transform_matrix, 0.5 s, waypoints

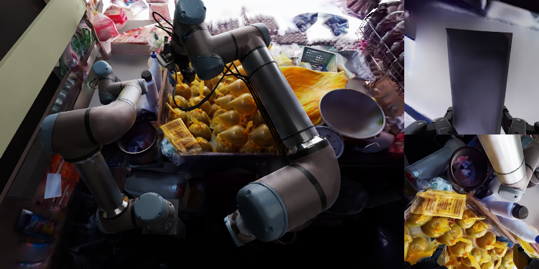R 442 134 645, 33 25 -91, 67 62 41, 88. L 668 530 282, 35 9 -93, -25 97 0, 62. Camera -167 18 1177, 52 3 -85, 1 -100 -3
right matrix: -0.666 0.669 0.330 0.442 0.745 0.619 0.249 0.134 -0.038 0.411 -0.911 0.645; gripper: 0.088
left matrix: -0.904 -0.251 0.347 0.668 -0.233 0.968 0.093 0.530 -0.359 0.003 -0.933 0.282; gripper: 0.062

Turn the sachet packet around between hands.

right matrix: -0.870 -0.201 0.451 0.415 0.127 0.792 0.597 0.179 -0.477 0.577 -0.663 0.594
left matrix: -0.672 -0.724 0.159 0.554 -0.716 0.689 0.113 0.489 -0.191 -0.038 -0.981 0.411; gripper: 0.023
